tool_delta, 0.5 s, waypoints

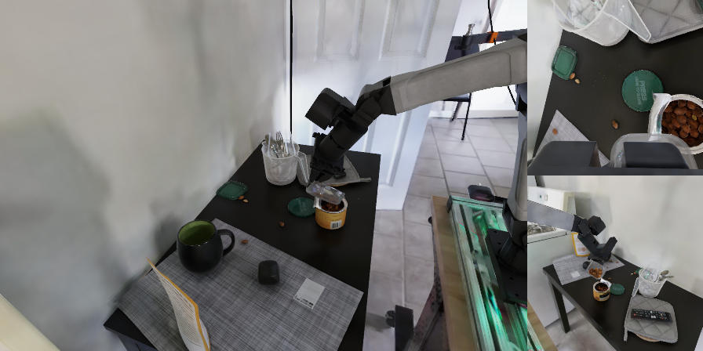R 95 401 568, -35 83 43, 90 42 -8, 1. Camera 555, -3 55 84, 100 5 0

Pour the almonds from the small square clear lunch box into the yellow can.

R510508504515472515499
